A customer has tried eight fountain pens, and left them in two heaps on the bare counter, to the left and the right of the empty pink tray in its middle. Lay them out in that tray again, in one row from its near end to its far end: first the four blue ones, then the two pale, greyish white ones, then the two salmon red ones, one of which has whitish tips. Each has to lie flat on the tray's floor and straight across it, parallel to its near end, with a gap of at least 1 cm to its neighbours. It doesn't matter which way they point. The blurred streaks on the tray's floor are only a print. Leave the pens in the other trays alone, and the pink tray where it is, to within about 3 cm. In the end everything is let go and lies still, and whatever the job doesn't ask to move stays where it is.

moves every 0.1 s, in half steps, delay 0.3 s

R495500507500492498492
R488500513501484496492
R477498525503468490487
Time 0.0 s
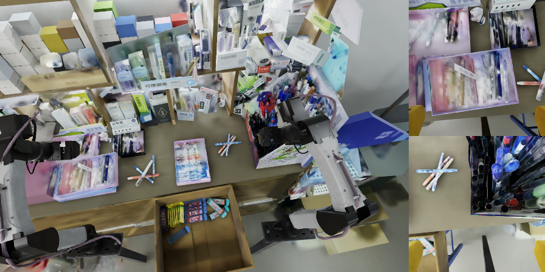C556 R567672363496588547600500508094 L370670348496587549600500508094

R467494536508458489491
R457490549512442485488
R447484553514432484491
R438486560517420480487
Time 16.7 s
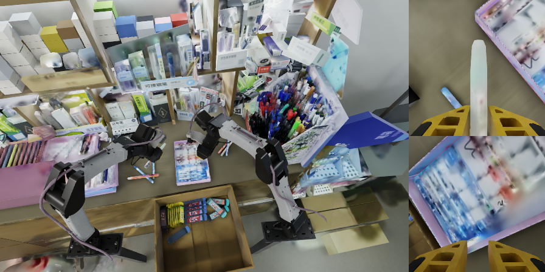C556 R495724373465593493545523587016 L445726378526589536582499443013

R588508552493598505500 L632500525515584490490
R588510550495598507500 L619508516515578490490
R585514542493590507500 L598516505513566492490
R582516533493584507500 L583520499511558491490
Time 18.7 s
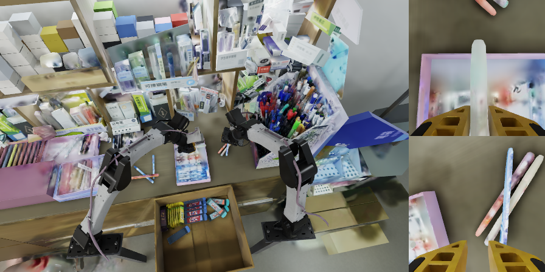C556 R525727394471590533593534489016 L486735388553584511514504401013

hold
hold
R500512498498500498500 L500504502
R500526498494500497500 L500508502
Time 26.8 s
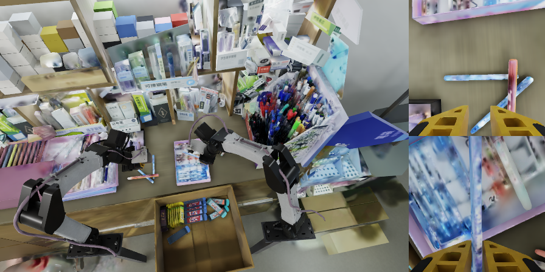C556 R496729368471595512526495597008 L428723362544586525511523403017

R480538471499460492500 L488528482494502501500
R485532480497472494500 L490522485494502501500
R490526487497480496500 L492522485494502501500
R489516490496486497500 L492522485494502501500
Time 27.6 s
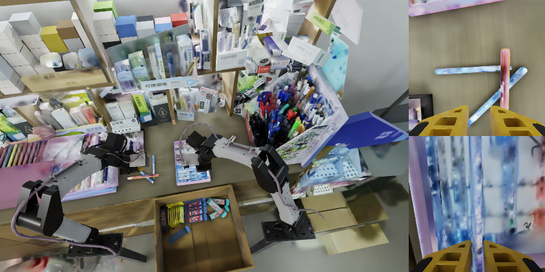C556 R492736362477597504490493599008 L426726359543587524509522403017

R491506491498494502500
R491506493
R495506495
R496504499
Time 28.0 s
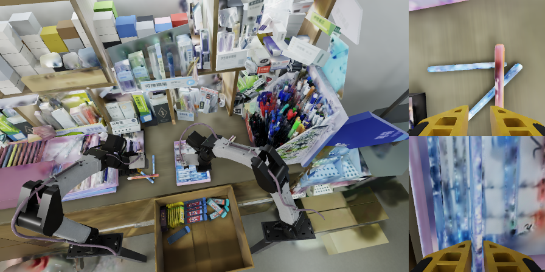C556 R491737361476597504489493599008 L425728358543588522508520402017

hold
hold
hold
hold
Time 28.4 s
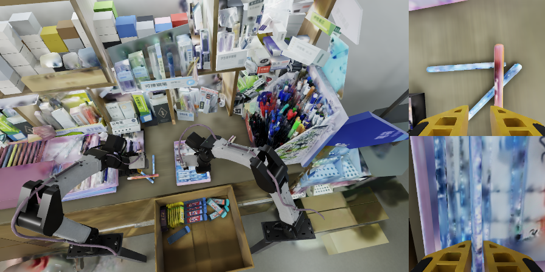C556 R491738360476597502487495599008 L425728358543588522508520402017

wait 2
R502504500498500498500 L498514498496500501500
R502510500 L499526496492500503500
R504520497497500496500 L497548492483500504500
R509530495495500493500 L496564487477500507500
R509536493493500491500 L494570483475500507500
R511538493493500491500 L494566483477500507500
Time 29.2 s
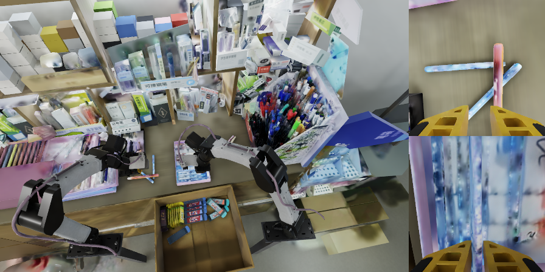C556 R490738361476597502486494599008 L425730358543588520508518402017

R509530493495500493500 L496554485481500506500
R509520495497500496500 L496544487483500504500
R507510495 L497530490490500503500
R507508495 L497520494492500503500
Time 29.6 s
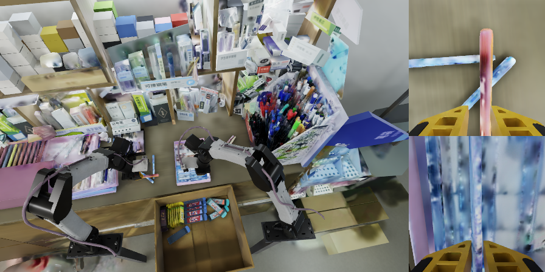C556 R491743360480598499486498599008 L424740355539592509508506400017

R507508495 L499512496
R507508495 L498510498
R507508495 L498506500
R507508495 L498506500
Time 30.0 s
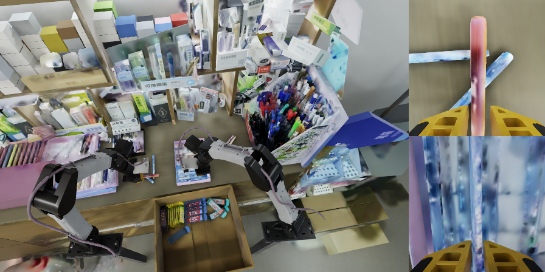C556 R491744360480598499486498599008 L424744354538592504508501400017

R506508497 L498506500
R506508497 L498504500
R506508497
R506506497
R506506497 L501498504
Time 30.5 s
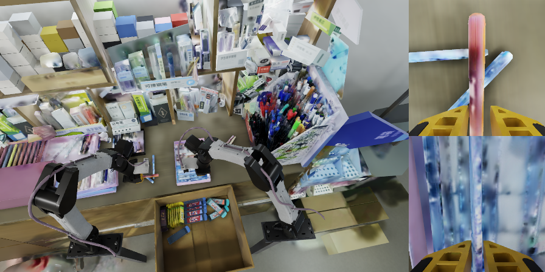C556 R491744360480598499486498599008 L424745353538593503508500400017

R504504499 L501498504
L501496506
L501496506
L501496506
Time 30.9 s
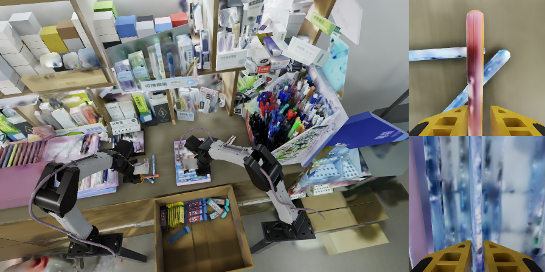C556 R492745359481598498486499599008 L424746353537593502508499400017

L499498504
hold
hold
R500500500500500500505 L500500502502500500490
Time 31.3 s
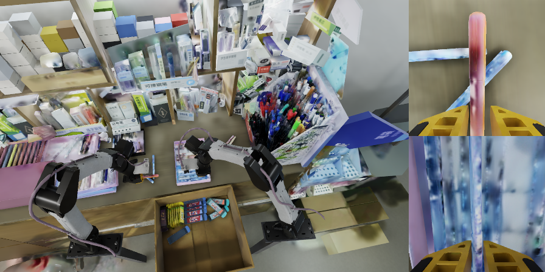C556 R492745359481598498486499599008 L424746353537593502508499400017

R500500498500500500505 L500500502502500500490
hold
hold
hold
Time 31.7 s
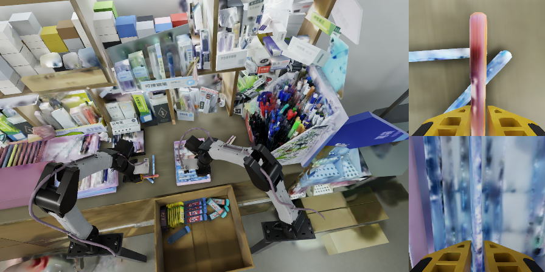C556 R492745359481598498486499599010 L424746353537593502508499400012

L500500500500500500504
R498488502
R496476503503500504500
R491456507507500509500
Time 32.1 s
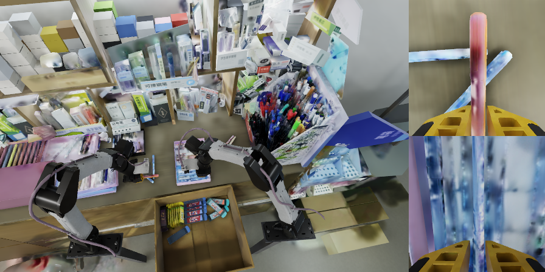C556 R492746359482598498486499599012 L424746353537593502508499400012

R489436511510500513500
R490412517512510516500
R491390525514520520500
R501394536512542520500
R512408544506562515500
R527426556501580510500 L499490504504500499500
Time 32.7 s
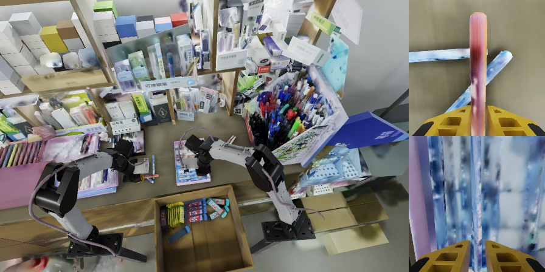C556 R491742360479598500487497599012 L424746353537593502508499400012

R536438563499590508500 L501478506508500497500
R537438567499596510500 L502458512515500496500
R535434569500600512500 L506438519523500493500
R537432569502600512500 L510414530531500492500
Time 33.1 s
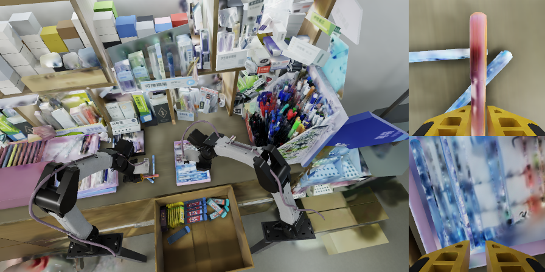C556 R493735363476597506513497599012 L424745353537593502508499400012

R535430571504602513500 L515404536533500492500
R537432569506602515500 L536410563531498494500
R539432570506602515500 L557416590529498498500
R543436568506602515500 L583438608524494501500
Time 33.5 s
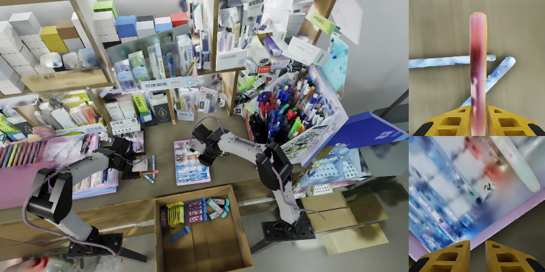C556 R500734370480598510555503583012 L424737356540591511508509401012

R543438568508602515500 L600468610514492502500
R544442566508602515500 L611494603510490503500
R546444565508602513500 L617500604510486503500
R548448565510602513500 L627504595512486502500
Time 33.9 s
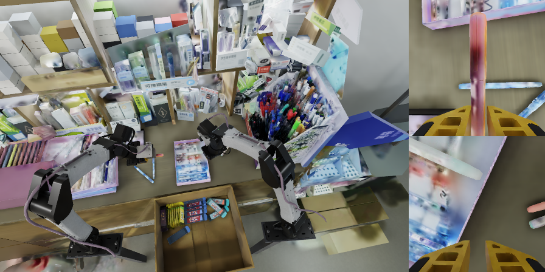C556 R506733377485598516587506549012 L434724372542587527508526404011

R550456565510604513500 L634508588512484500500
R549466559511596511500 L624518569510484499500
R547470555511590510500 L615522558508484497500
R542476548511576508500 L595528541506486499500
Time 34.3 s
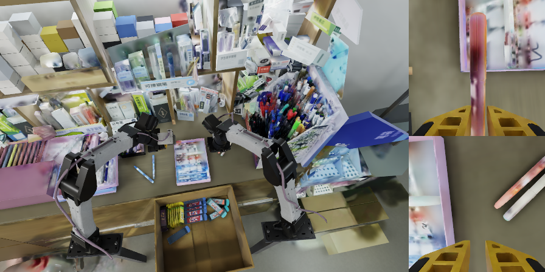C556 R513731384490597520599509504012 L454724390540585533510533406011

R539482543509568505500 L581532531506488499500
R531486538510556503500 L558536516502490500500
R528490534508546501500 L543536510500490502500
R522492529506534499500 L527528506500492502500
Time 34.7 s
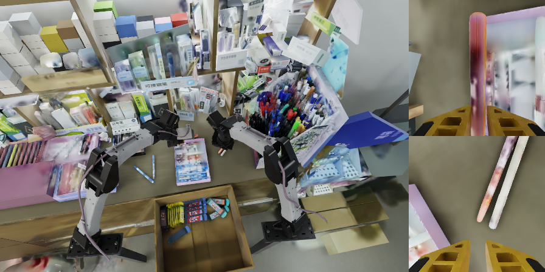C556 R519730389495597524593513465012 L473728399540583539513537408011

R518490529506526497500 L518520500500494502500
R514486528508518497500 L512512498
R513482526510514497500 L514506498
R513478524510512497500 L514504498
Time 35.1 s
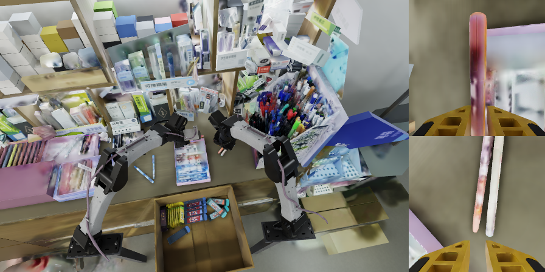C556 R521732390499597524585514449012 L478734401538583540516537409011

R513478524510510497500 L515504496
R511478524510508497500 L515506496
R511478524510508497500 L515506496
R509480521508508497500 L513504496
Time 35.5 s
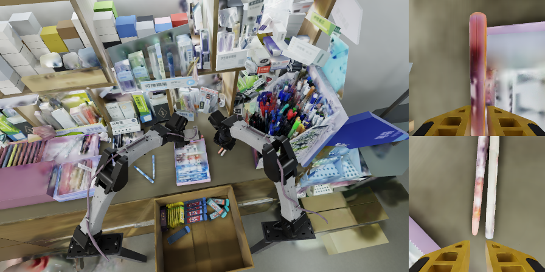C556 R522732391500597523583513446012 L478734401537583541516537409011

R506486515506506499500 L506502499
R503492506
hold
hold
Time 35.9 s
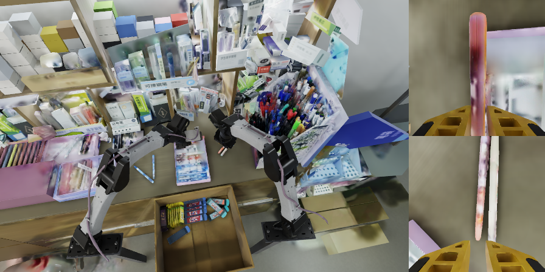C556 R523730393501596527581515444012 L480735401537584541516537409011

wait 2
R500512498496498497500 L500504500
R501526496494498497500 L498510500
R503548494491498493500 L496522497496500501500
R505568491485498490500 L493536493493500505500
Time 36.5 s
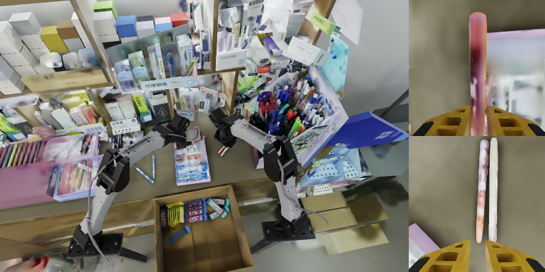C556 R523730394502596528581515443012 L480735401537583541517537409011

R506576489483498490500 L493540491491500505500
R508574487485498490500 L495534491493500505500
R506556489489498492500 L493520493495500505500
R505546491491498495500 L491510495497500506500
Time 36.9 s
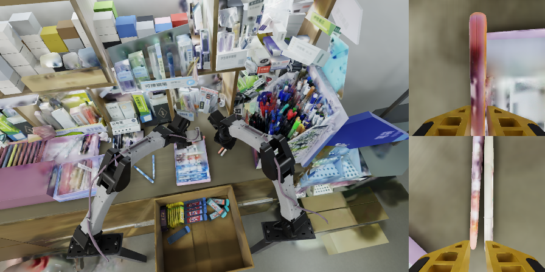C556 R524736393505597523581509442012 L480737401537584541517537409011

R503534492493500495500 L487506494497500508500
R503528492494498497500 L482504496499500510500
R501518496 L486502496499500508500
R501512496 L490502499
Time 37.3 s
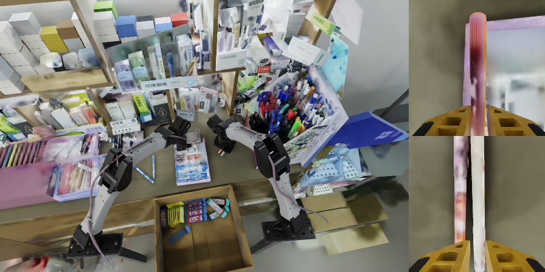C556 R525744392510598517581502442012 L479741400534585539516535408011

R501512496 L496506499
R501512496 L496512497
R501512496 L499518496498502502500
R501512496 L499522496
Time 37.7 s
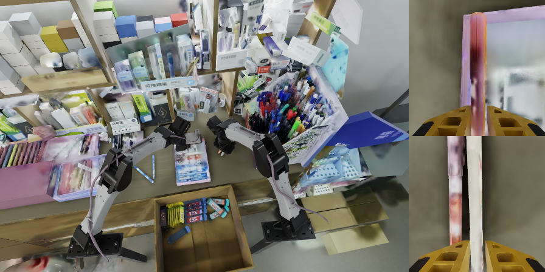C556 R525746391510598516581501442012 L478741400532587539516535408011

R501512494 L497520494
R503512494 L497516494
R503510492 L497514494
R503510492 L495514491
R503510492 L495514491
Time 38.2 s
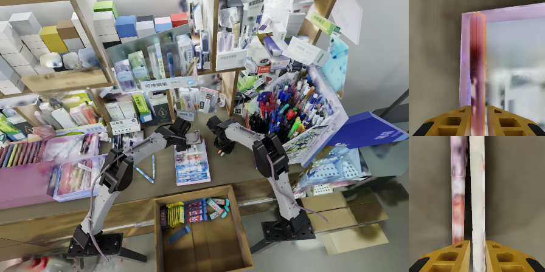C556 R525746392510598517581502442012 L478742400532586539516535408011

R503510492 L495514491
R503508492 L495514491496502503500
R503506494 L495514491496502503500
L495512491
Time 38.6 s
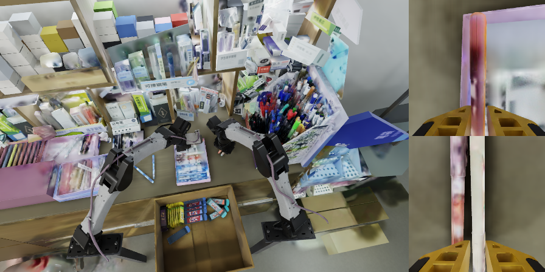C556 R525746392510598517582501442012 L478742401532586539516536408011

R498494502 L495510491
R498494502 L497508494
R498494502 L497506494
R498494502 L499504496
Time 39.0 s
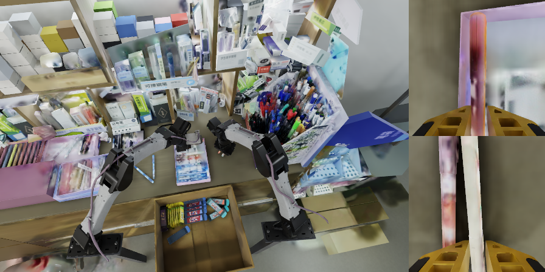C556 R525748391511598515582500443012 L478743400532587539516535408011

R498494502 L498504498
R498494502
R498494502
R498494502
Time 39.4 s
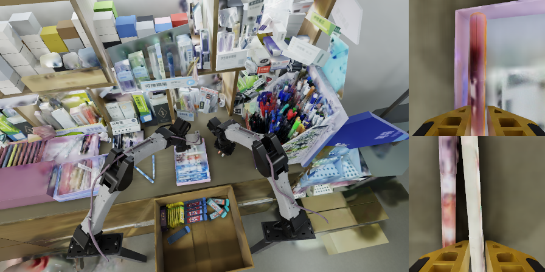C556 R525748391511598515582500443012 L478744400531587538515535407011

R498496502
R498496502
R498496502500502500495 L500500498500500498514
R498496502500502500495 L500500500500500498507
R498496502
R496494503 L505488505
R496496503 L505488505
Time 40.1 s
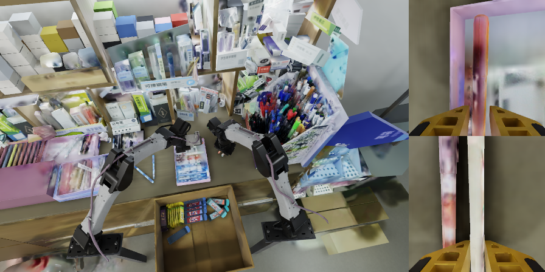C556 R525748391511598515582500443010 L477745399531588537515534407019

R497494506 L505490505
R497496506 L504490503
L503482504
L503472506504500497500
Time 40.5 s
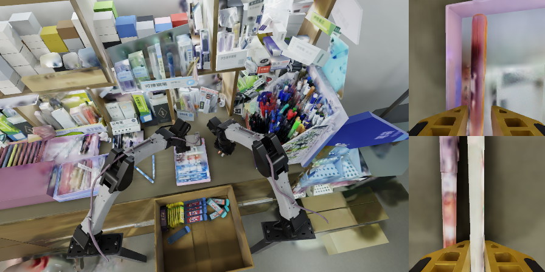C556 R525747391510598515582500443009 L477745399531588537515534407019

R500494502502500500500 L507452509507500495500
R499484504504500501500 L509434509511500493500
R497464508509500505500 L501406510513504492500
R494442511513500508500 L492380511517506492500
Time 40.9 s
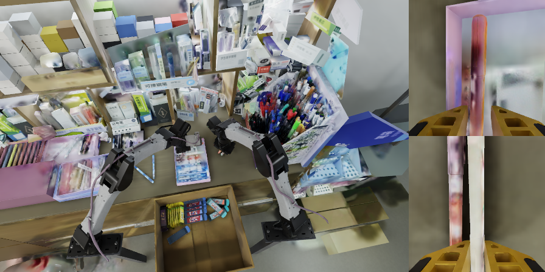C556 R525747391510598516582501442009 L477745399531588537515534407019

R487416510517490510500 L458372495518518500500
R480392514521480513500 L424382480517530510500
R466392510519458511500 L386412463509540521500
R457406504513438506500 L369438454506546529500
R450428497510420501500 L369458440502552529500
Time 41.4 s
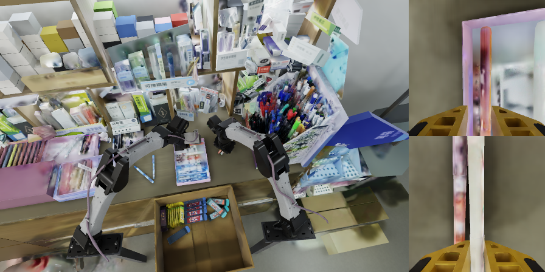C556 R524743392508598518582504443009 L476735397534586538510537408019

R443444488506408499500 L376464429503556527500
R440448484506402497500 L385470420501560522500
R440452484506400497500 L388474415499560520500
R440460482507398495500 L404480417498556516500
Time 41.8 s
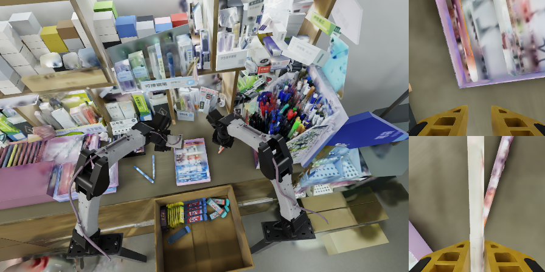C556 R520734394501597523594507466009 L454729388527592529485534407019

R442472480507396495500 L416486420496552512500
R442484480507396495500 L434490431497546508500
R445494477505396493500 L445494440495540505500
R445504475505396491500 L460496454496530501500
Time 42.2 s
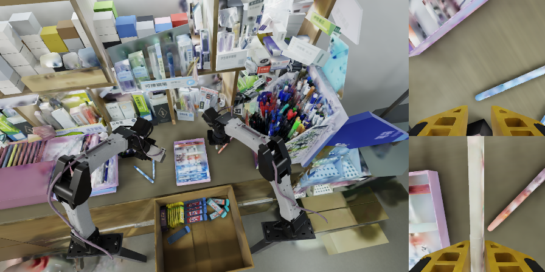C556 R512729392492597523599505511010 L436729374523596517458526413019

R443508472505396493500 L468498464496524501500
R443510470507396493500 L479496475498516500500
R443510470507396495500 L484492482500510498500
R444512468507396495500 L489486489
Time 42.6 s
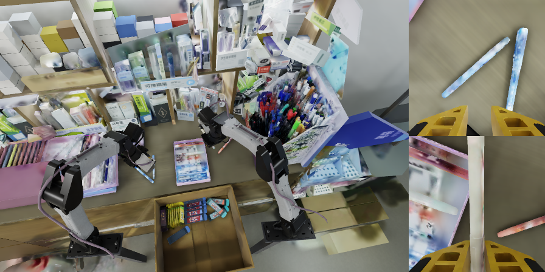C556 R505727390486597520583501555010 L428731365521597508442519421019

R444516468506396497500 L491482495
R450520467506402499500 L494482499
R454522468506410501500 L492482499
R460522470504422501500 L492482499
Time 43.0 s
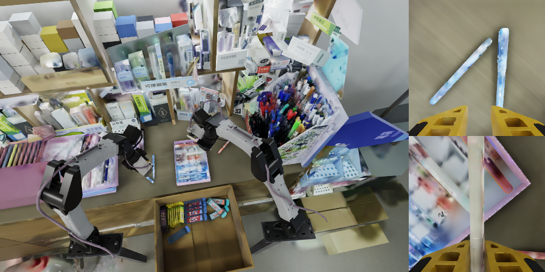C556 R497729387481597515549496587010 L427733362521598504437517424019

R463522473504430501500 L492482499
R469524474500444502500 L494484497
R475526477498454502500 L499492496
R481522479498468502500 L499498496
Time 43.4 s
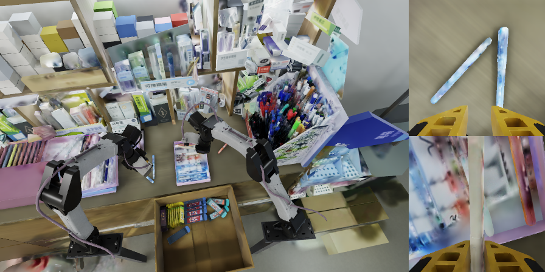C556 R492733384479597509511493599010 L426732362521598505437518424019

R484518482496476501500
R486510484496484501500
R486506484496488503500
R486502486497490504500
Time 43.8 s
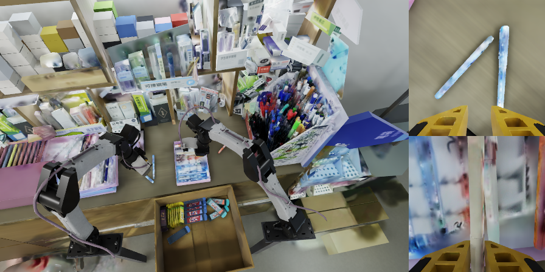C556 R490737382479598505492493599010 L426730362522597507438520424019

R486500486497490504500
R488500486497490504500
R488500486497492504500
R489502489497494504500
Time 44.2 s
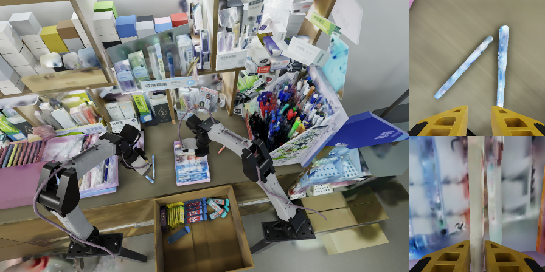C556 R490738382479598504490494599010 L426730362522597507437519424019

R493500493
R497502496
hold
hold
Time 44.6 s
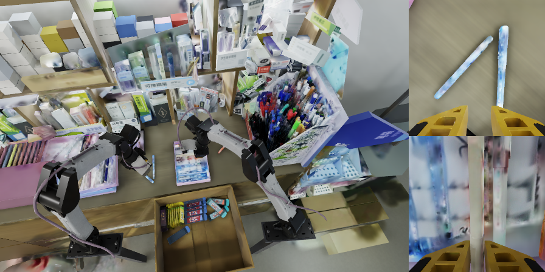C556 R489738381478598502487495599010 L426730362522597507438519424019

hold
hold
hold
R504508499 L500514498496500503500
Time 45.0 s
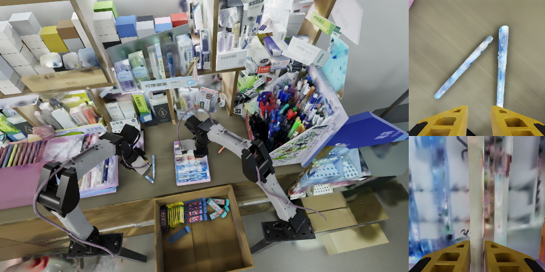C556 R488737380477597502486495599010 L426730362522597507438519424019

R504512499498500498500 L499526496492500503500
R507522495495500495500 L497548492485500506500
R509528495495500493500 L496570487479500509500
R509538493493500493500 L494584483474500511500
R509540493493500491500 L492584481474500511500
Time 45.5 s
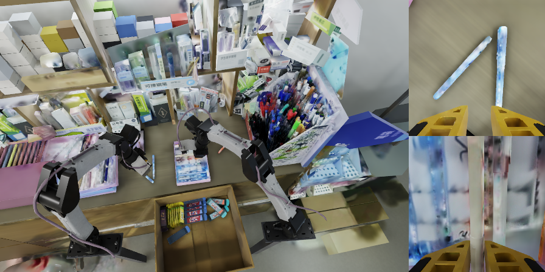C556 R488738381477597502486494599010 L426731362522597506437519424019

R509534493493500493500 L494570483479500509500
R509528493495500493500 L494560485481500508500
R507516495 L495544489485500506500
R504510497 L497536492489500505500
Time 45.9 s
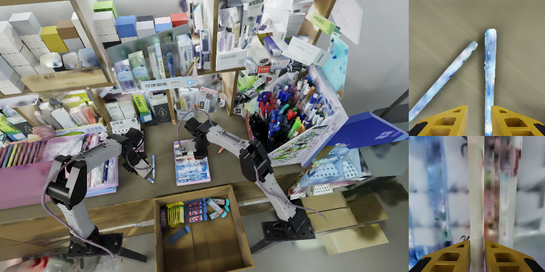C556 R489742380479598500486497599010 L425741360518598495437508423019

R506510497 L499526496494500503500
R506508497 L498522498
R504508497 L498522498494500503500
R506508497 L499522496494500503500
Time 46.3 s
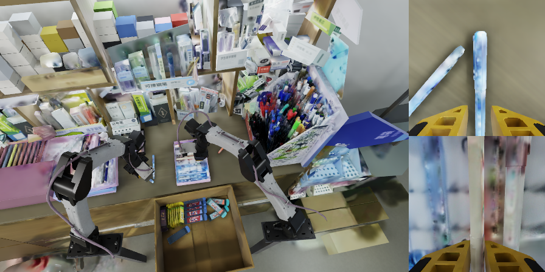C556 R489744380480598499486498599010 L424745358516598490437502422019

R504508499 L500522498
R502504498 L500520498
L500516500
L501506504
L501502504
